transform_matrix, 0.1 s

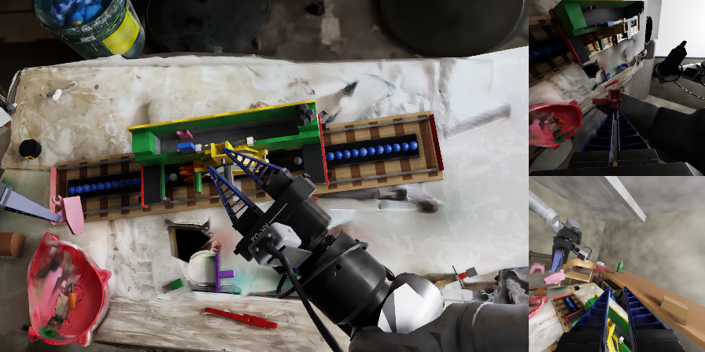R 317 -48 283, 64 74 23, 68 -68 28, 28. L 262 205 223, -22 -76 -62, -9 -62 78, 8. Camera 142 -205 855, 26 17 -95, 3 -99 -17
right matrix: -0.359 0.683 0.636 0.317 0.021 -0.676 0.737 -0.048 0.933 0.278 0.229 0.283; gripper: 0.028
left matrix: 0.973 -0.085 -0.215 0.262 -0.221 -0.617 -0.755 0.205 -0.068 0.782 -0.619 0.223; gripper: 0.008

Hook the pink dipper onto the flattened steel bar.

right matrix: -0.239 0.676 0.697 0.323 -0.122 -0.733 0.669 -0.048 0.963 0.075 0.257 0.284
left matrix: 0.993 0.107 -0.050 0.282 0.005 -0.459 -0.888 0.161 -0.118 0.882 -0.457 0.246; gripper: 0.000
